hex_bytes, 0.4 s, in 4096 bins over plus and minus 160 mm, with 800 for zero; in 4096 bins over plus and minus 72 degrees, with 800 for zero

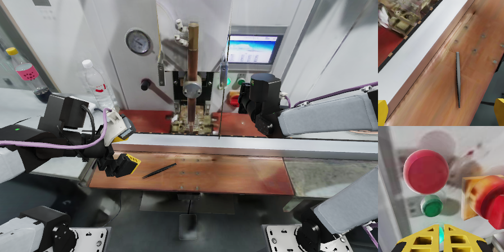R 200 393 522, 3 28 96, -3 96 -28, 0. L -166 430 293, 63 68 38, 52 0 -86, 92. Camera 561, 0 75 67, 100 0 0

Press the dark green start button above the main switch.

7DD7CA8718057F7805FFF800800800800800800000
